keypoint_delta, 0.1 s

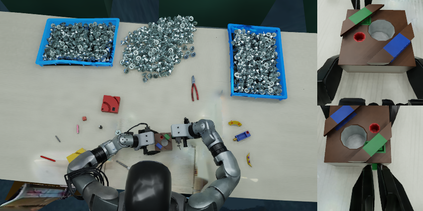R 73 1127 231, -66 75 -6, -8 1 100, 5. L 4 1142 207, 82 57 7, 8 1 -100, 72. Camera 1158, 1 95 31, 100 -1 0

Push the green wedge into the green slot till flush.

R500499499499500492497499512 L500500500497500540503500460
